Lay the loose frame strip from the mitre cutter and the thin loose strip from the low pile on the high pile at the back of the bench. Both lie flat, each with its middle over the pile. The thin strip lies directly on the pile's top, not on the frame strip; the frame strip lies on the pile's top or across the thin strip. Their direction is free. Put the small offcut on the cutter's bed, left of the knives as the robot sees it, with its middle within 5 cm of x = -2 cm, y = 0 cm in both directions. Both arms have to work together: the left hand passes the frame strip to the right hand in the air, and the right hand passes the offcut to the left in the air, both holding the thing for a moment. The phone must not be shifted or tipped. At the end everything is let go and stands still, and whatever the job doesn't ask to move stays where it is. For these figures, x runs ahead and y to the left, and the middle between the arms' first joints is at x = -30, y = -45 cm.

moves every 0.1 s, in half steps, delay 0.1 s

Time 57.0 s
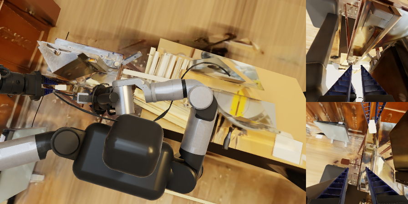C586 R432769271434575500501501600043e540705269 L394773286556583502497500600023e359696223

R509498498 L483500524501500496490
R509498496 L483502524501500496490
R509498498 L482502526501500496490
R509500498 L482502526501500496490
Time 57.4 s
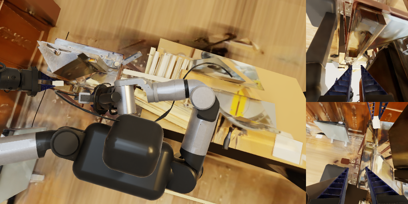C586 R433769271434575500501501600043e542705269 L391773290558581502497500600023e358697229

R509500498 L481502524501500496490
R509500496 L481502524501500496490
R509498496 L482504526501500496490
R509498498 L484504527
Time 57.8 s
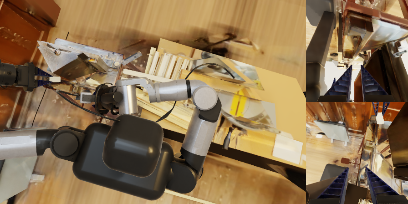C586 R435769271434575500501501600043e543705269 L387774295561579502498499600023e358698235

R504500499 L485508525499500498490
L487510523499500496490
L487514523
L487514523501500498490
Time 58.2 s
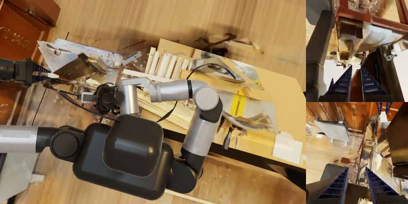C586 R436768271434575500501501600043e544705269 L385776300563578502498500600023e359699242

L489514524501500496490
L489514524
L487516523501500498490
L489514524501502496490
